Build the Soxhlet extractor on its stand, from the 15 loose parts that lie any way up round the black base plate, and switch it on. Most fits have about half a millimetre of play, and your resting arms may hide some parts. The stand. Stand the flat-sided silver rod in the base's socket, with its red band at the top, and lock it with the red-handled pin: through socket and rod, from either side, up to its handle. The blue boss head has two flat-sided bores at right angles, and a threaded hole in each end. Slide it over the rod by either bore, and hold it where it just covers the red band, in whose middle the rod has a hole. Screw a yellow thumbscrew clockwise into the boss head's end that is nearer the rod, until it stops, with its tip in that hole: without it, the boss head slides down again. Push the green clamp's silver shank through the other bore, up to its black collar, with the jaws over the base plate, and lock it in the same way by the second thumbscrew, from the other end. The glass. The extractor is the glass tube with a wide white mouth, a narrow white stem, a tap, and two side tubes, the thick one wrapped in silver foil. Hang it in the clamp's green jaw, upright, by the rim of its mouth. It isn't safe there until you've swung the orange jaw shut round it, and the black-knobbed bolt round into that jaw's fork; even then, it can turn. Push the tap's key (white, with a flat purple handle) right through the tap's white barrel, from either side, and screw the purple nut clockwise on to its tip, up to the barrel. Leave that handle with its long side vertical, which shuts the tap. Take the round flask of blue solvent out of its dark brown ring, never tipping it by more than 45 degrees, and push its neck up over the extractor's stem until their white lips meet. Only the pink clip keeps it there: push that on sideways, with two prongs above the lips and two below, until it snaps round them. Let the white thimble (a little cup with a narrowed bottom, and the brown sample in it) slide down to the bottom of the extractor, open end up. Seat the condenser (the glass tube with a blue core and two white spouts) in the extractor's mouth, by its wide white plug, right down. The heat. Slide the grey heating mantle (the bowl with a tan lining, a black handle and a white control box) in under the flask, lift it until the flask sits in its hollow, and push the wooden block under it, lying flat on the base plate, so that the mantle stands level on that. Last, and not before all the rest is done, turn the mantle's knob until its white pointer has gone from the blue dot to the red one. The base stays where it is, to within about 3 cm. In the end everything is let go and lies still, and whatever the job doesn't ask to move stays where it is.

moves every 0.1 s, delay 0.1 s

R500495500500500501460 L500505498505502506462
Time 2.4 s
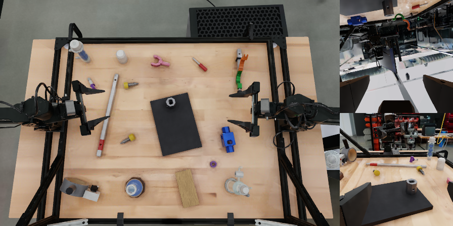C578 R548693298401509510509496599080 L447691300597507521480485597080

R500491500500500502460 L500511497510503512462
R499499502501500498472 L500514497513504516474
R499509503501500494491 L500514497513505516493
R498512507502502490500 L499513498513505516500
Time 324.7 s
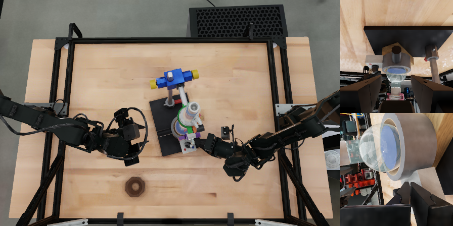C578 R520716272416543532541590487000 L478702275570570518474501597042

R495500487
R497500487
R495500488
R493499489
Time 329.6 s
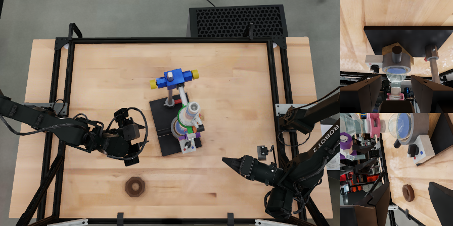C578 R543696255416543532541590487040 L478702275570570518474501597042

done
